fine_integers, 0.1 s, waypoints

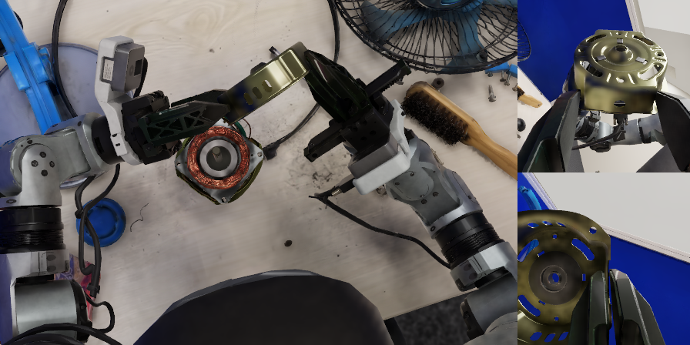R 287 -87 238, 57 52 64, 25 -85 46, 2. L 279 -7 202, -6 -94 33, -42 32 85, 55. Camera 113 5 709, 19 -5 -98, -25 -97 0
28736,-8651,23784,-9961,-8295,-27717,228,27927,-687,20217,12004,-3151,3363,5482

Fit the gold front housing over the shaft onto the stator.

28731,-8675,23789,-10078,-8272,-27637,0,27968,-583,20265,12027,-3122,3416,3480
